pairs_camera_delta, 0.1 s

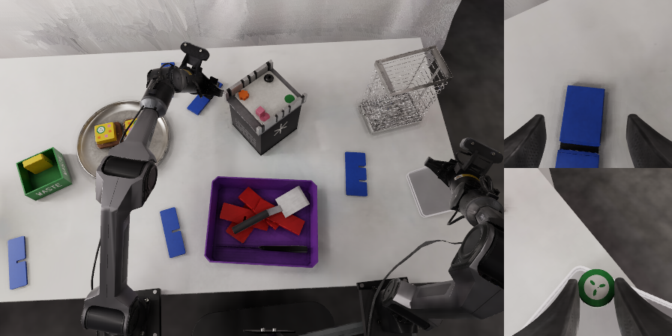R 512 1 875, 39 -29 87, 85 47 -23, 25. L -132 -248 1008, 29 -21 93, 89 42 -19, 60. Camera 906, -2 -38 -93

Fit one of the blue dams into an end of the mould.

R: position x=-50 y=-24 z=-26 rotation rx=-1.3 ry=-1.8 rz=-8.8 grip=-6 | L: position x=+0 y=+0 z=+0
